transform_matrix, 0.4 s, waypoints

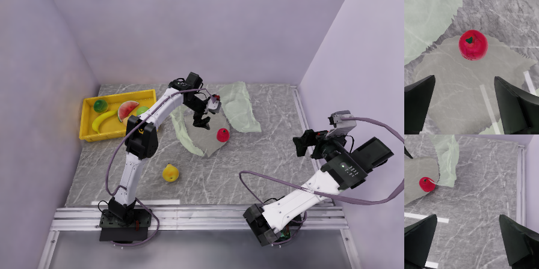R 187 -349 345, 94 16 -31, 17 -99 2, 84. L 407 -45 134, -16 -76 -63, -95 30 -13, 81. Camera -177 8 952, 52 -1 -85, -1 -100 1
right matrix: 0.302 0.169 0.938 0.187 0.067 -0.985 0.156 -0.349 0.951 0.016 -0.309 0.345; gripper: 0.084
left matrix: -0.283 -0.946 -0.159 0.407 -0.571 0.300 -0.764 -0.045 0.770 -0.125 -0.625 0.134; gripper: 0.081

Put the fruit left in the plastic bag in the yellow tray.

right matrix: 0.302 0.170 0.938 0.187 0.067 -0.985 0.157 -0.349 0.951 0.015 -0.309 0.345; gripper: 0.085
left matrix: -0.303 -0.931 -0.204 0.399 -0.569 0.348 -0.745 -0.100 0.764 -0.110 -0.636 0.061; gripper: 0.082
